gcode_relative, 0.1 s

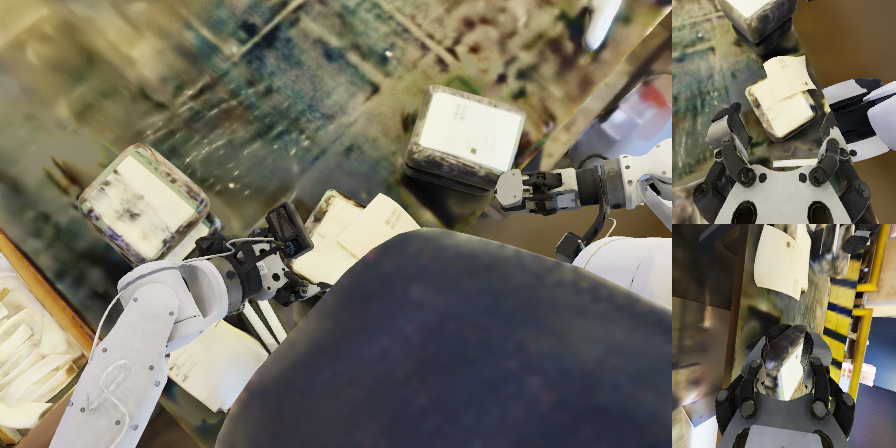R 148 -372 120, 62 64 -45, 48 14 87, 46. L 305 -88 164, -25 -77 -59, -95 31 0, 100. Camera 175 -6 979, 16 -17 -97, -72 -69 0

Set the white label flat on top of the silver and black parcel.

T1 G91 G1 X0.6 Y8.6 Z-5.1 A-2.1 B-3.0 C1.9 S38.2
T2 G91 G1 X0.0 Y0.0 Z0.0 A0.0 B0.0 C0.0 S100.2
